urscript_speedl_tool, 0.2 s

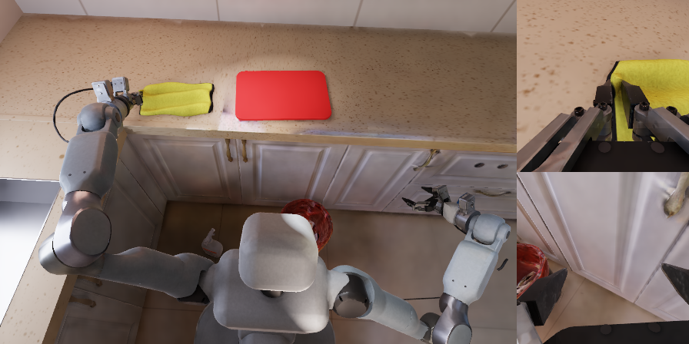R 622 1068 522, -38 59 71, 88 0 47, 101. L -419 771 770, 2 52 86, 99 -14 6, 11. Camera 1602, 0 87 50, 100 0 0

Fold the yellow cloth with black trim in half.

speedl(in_tool([0.000, 0.000, 0.000, 0.00, 0.00, 0.00]), a=5) # right
rq_move(0) # right
speedl(in_tool([0.092, 0.042, -0.048, 0.32, 0.03, 0.60]), a=5) # left
rq_move(255) # left
